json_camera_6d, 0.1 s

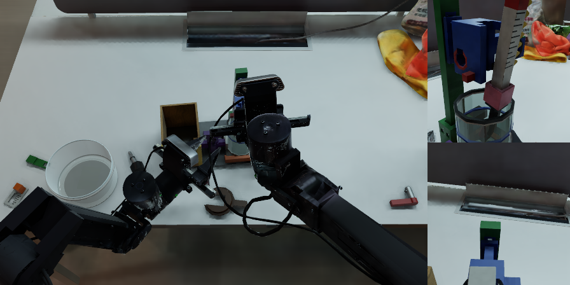R 71 -78 711, -11 -69 72, 99 -11 5, 14. L -11 9 811, 67 -65 34, 74 56 -38, 40. Camera 852, 0 -51 -86
{"right": {"position": [0.071, -0.078, 0.711], "rotation": [-0.050, -0.719, -0.693, 0.993, -0.112, 0.045], "gripper": 0.014}, "left": {"position": [-0.011, 0.009, 0.811], "rotation": [-0.059, -0.511, -0.858, 0.736, 0.559, -0.383], "gripper": 0.040}}

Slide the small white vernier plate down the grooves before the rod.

{"right": {"position": [0.071, -0.085, 0.713], "rotation": [-0.055, -0.756, -0.653, 0.992, -0.117, 0.052], "gripper": 0.000}, "left": {"position": [-0.011, 0.009, 0.811], "rotation": [-0.059, -0.511, -0.858, 0.735, 0.559, -0.384], "gripper": 0.040}}
